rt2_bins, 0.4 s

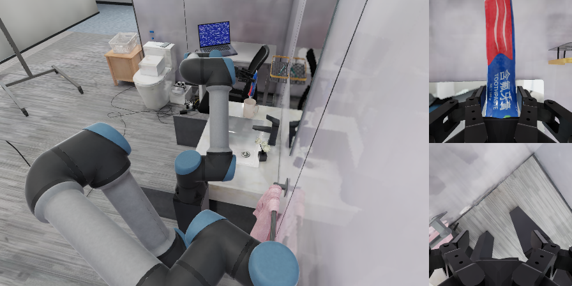R 324 -245 878, -1 0 -100, -64 -77 1, 85. L 194 989 813, 98 0 -21, 0 100 2, 43. Camera 269 -397 1557, -16 70 -69, 97 23 0

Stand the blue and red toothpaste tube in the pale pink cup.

0 128 128 128 128 128 128 0 132 130 90 127 140 126 245
